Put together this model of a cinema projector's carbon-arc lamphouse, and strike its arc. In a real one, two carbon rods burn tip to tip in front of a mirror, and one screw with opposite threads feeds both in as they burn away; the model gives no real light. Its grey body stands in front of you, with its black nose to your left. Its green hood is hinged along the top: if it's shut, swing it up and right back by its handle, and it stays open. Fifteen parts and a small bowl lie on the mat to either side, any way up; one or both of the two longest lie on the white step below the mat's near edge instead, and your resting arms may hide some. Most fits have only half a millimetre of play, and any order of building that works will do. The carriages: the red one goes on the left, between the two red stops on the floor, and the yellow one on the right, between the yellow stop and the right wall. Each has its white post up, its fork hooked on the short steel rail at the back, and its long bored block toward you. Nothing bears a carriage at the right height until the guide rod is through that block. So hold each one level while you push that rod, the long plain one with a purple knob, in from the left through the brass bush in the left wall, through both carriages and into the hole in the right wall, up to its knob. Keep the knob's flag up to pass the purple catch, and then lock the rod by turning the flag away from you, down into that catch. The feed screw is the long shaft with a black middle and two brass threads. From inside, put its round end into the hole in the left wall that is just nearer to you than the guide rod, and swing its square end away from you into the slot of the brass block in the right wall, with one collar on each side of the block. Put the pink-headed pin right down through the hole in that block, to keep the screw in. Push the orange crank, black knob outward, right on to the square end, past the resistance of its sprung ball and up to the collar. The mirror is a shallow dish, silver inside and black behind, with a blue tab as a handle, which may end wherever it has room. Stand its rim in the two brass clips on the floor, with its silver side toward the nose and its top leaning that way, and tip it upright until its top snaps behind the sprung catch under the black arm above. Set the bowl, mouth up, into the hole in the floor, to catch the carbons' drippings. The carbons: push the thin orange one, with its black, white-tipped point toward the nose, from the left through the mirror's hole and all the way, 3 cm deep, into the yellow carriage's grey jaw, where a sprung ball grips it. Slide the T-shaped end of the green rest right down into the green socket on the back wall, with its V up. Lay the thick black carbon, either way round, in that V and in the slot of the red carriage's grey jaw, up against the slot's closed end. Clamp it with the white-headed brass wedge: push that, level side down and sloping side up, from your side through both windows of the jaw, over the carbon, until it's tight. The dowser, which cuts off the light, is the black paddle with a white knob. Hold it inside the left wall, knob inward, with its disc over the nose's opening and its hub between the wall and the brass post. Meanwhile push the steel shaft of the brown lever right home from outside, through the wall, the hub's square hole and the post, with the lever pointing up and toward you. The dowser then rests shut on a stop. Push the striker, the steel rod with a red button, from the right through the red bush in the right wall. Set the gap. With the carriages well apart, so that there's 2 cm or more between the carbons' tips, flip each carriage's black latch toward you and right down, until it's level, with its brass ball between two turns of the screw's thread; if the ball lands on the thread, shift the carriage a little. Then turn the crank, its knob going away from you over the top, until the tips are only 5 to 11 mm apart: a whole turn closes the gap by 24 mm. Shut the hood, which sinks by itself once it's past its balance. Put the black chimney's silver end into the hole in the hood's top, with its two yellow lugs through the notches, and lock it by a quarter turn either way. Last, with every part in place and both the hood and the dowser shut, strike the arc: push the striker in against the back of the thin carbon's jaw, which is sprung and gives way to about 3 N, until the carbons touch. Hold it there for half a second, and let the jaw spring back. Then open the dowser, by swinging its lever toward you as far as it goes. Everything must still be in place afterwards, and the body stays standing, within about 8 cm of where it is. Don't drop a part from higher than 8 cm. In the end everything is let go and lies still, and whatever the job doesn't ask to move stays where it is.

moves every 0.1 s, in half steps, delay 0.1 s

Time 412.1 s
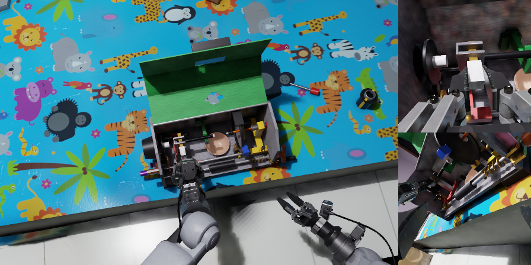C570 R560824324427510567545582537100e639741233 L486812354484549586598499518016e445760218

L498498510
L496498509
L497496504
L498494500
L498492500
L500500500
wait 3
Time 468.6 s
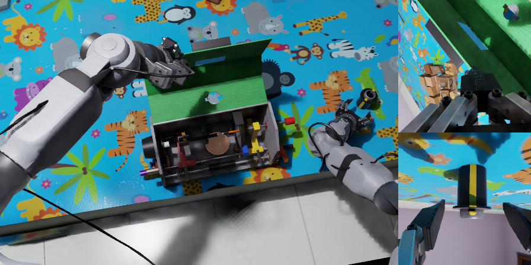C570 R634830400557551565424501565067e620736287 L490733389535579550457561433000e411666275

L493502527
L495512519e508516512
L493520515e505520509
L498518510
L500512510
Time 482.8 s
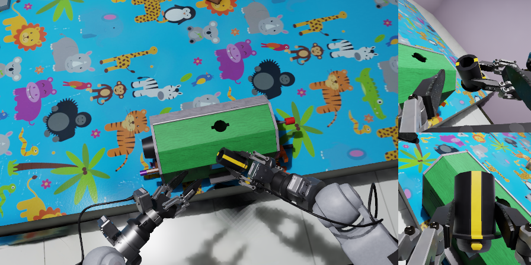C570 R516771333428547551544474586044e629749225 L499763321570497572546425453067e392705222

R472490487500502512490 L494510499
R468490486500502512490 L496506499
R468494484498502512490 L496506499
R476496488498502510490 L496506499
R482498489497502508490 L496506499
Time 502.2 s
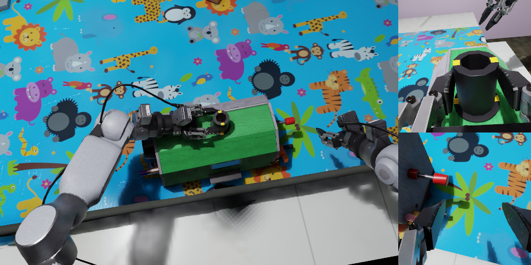C570 R591792366476576560592498538066e661702251 L519781365595526516516501401044e425725271

L498500502500500500518
L498500502500500500515
L502498498500500500505
hold
L502496498
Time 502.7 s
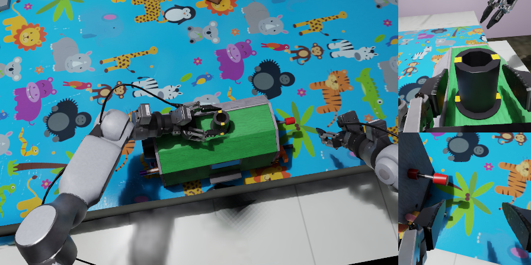C570 R591792366476576560592498538066e661702251 L518782365595526516517500401060e425725271

hold
hold
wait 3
R487522514504498511460 L482494497
R474546530507494519460 L463488493
R476564532507494519460 L452484496
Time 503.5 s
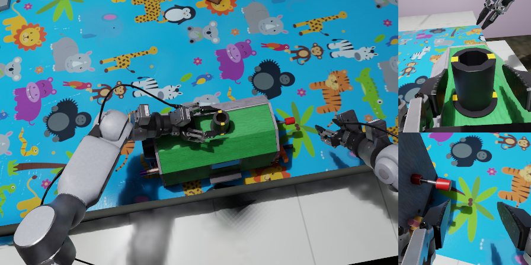C570 R588795369469573561591504541036e659707251 L515781364595526516516500401061e423725270

R492538523504498511464 L474486499
R490538523502498513476 L474488495
R476544534507494517491 L465486490504500503500
R476560534507494519500 L451488491
R485554530505496517500 L446490482503498509500
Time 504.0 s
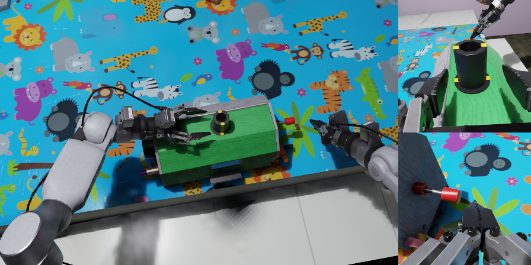C570 R581807376455563563587515547000e652721253 L505779362595528517517501401061e417722265

R489544530506498513500 L442496471504498513500
R487540528504498513500 L437498466505498515500
R481528515503498509500 L441498465505498515460
R483516505 L441498465505498515460e460482450
R474506499 L441498465504498513460e464482449
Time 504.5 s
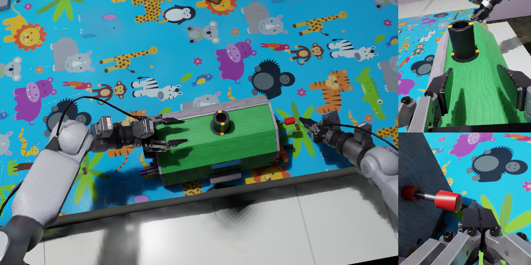C570 R577814381448556564584521549000e645731256 L490780355590539520519507402040e407716256

R480502500500500502500 L463496479503498507469
R488500498 L461500477503500509481
L451500469504500513495
L435502466503496517500
L461498479502498511500
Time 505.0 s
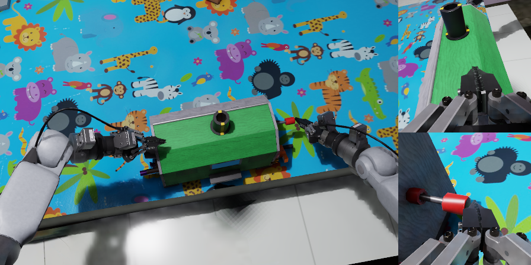C570 R574814381448556565584522549000e644732256 L474781347584549523520512403000e399711245

L469514482504500511500
L461536477505498515500
L454542474503496515500
L470554476503498515500
L478564484503498515500
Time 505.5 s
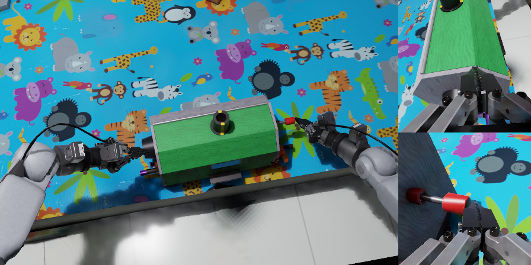C570 R574814381448556565584522549000e644732256 L465787343577558527520518404000e395707239

L483566483502498513500e504520487
L488548488501500508500e504518489
L491536494503498507500
L488534500503498507500
L491534492501498506500
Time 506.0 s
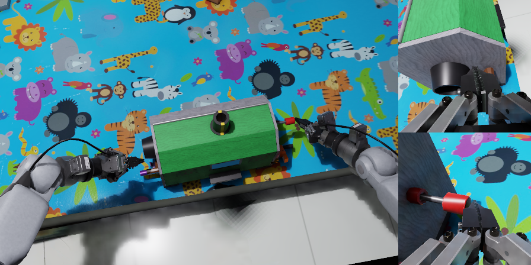C570 R574815381448556564584522549000e644732256 L461801340571565529519523404000e396710237

L491530494501498506500
L495524493
L495520493501500504500
L495518495
L497516495500500502500
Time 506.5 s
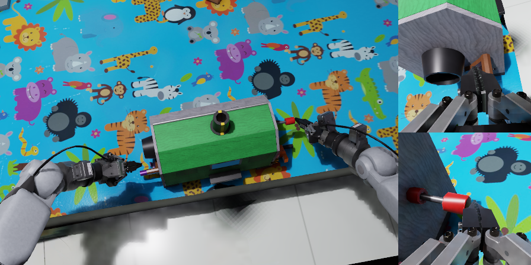C570 R574815381448556564584522549000e644732256 L459806339567567531518525405000e396711236

L496516497500500502500
L496518497499498504500
L498512498
L503506496
hold
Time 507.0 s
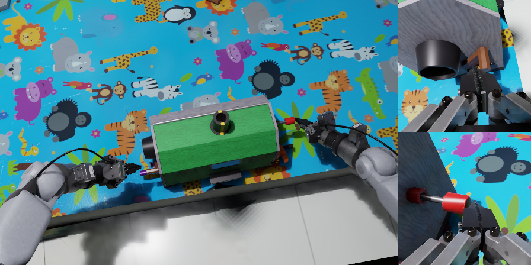C570 R574815381448556564584522549000e644732256 L458809339566569531519525405000e396711236

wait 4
R492500499
R484500497
R484500497
R486500498
R487500496
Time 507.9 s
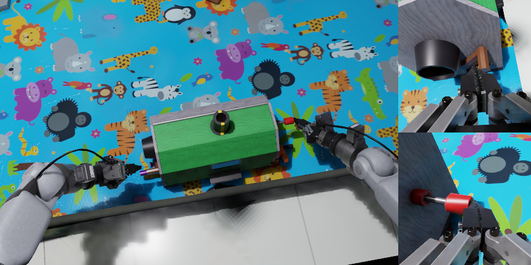C570 R572815381448556565584522549000e643733256 L458809338566569531519525405000e396711236

R483500495
R481500495
R483500495
R479500492
R477500492
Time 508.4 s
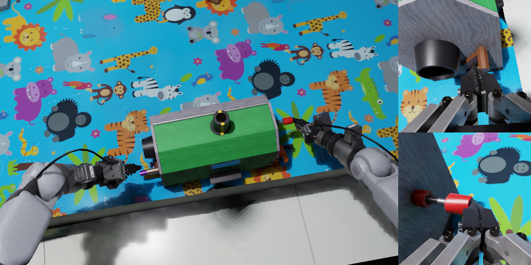C570 R571815381449556565585521548000e643733256 L458809338566569531519525405000e396711236

R479500492
R481500493
R481500493
R483500493
R485500493
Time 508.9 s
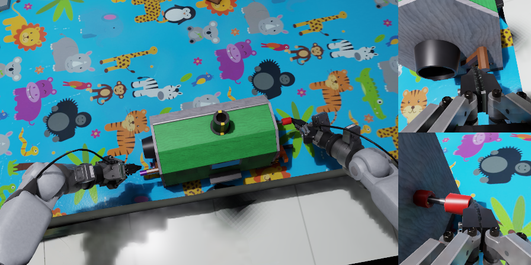C570 R570815381449556565585521548000e643733256 L458809338566569531519525405000e396711236

R491498496
R491498496
R491500496
R491500496
R491498496
R491498496
R491500496
R491500496
R491498496
R491498496
R491500496
R491500496
R491498496
R491498496
R491500496
R491500496
R491498496
R491498496
R491500496
R491500496
R491498496
R491498496
R491500496
R491500496
R491498496
R491498496
R491500496
R491500496
R491498496
R491498496
R496500497
R502500498
R508498499
R514498502
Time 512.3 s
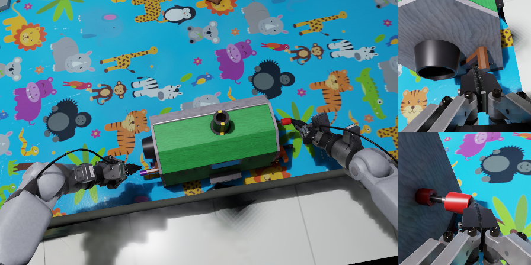C570 R570815380448556564584522549000e643733256 L458809338566569531519525405000e396711236

R521498506
R525498508
R527498511
R525496510
R524494512
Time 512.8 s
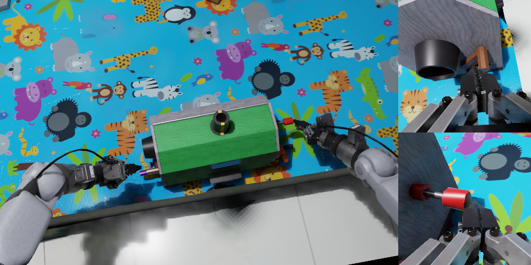C570 R573816380447556563584523550000e644732256 L458809338566569531519525405000e396711236

R522494512
R522494512
R522494512
R518494511
R513494508
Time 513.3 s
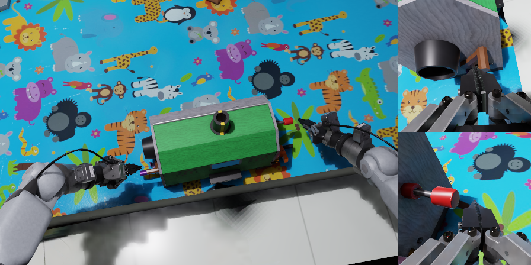C570 R577816381447556564584523550000e644731257 L458809338566569531519525405000e396711236

R507494507
R507494507
R507494507
R507494507
R507494507
R505496505
R504498503
hold
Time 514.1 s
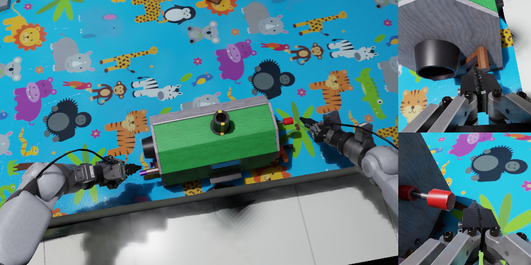C570 R578815382448556564584522549000e646729256 L458809338566569531519525405000e397712236

hold
R515478486497502491500 L506506503
R526456470493506483500 L511512506
R520446465493504483500 L513516504
R509446459493502483500 L511518504
R514452458493504481500 L511518506
R513452464495504483500 L511516506
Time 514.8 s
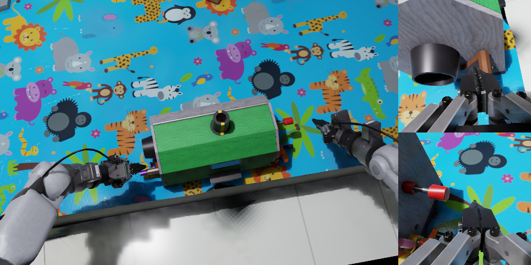C570 R587803375463568564590510542000e654718252 L462812340566569531518525405000e398714238

R501472474495500491500 L504512503
R502478478495500493500 L502510502
R510480477495502491500 L502510502
R507476481497502491500 L506508503
R503484482495502493500 L504508503
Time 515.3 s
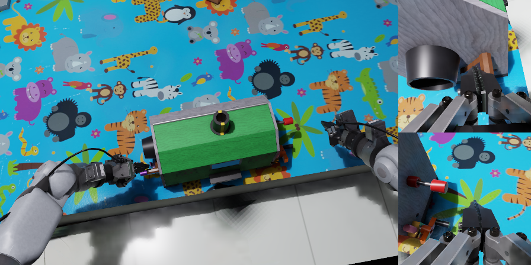C570 R590796370471572562592503540000e659708251 L464814341566569531518525405000e399715240

R503488484495500493500 L502508502
R504488489 L500506500
R504490489499500496500 L500506500
R504492487499502496500 L500506500
R502492486497502495500 L502506500
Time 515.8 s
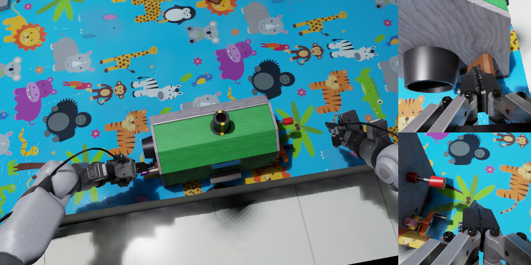C570 R591792368475575561592500538000e660703251 L465815342566569531518525405000e400716240

R502494490 L500506500
R499496494e503482507 L498504500
R499502496e503486507 L498502500
hold
hold
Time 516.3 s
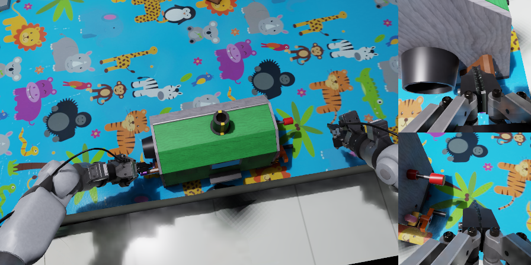C570 R592792366476576560593499538000e661701251 L465816342566569531518525405000e400716241

hold
hold
L499506496
L499510492
L500510490
L502510490
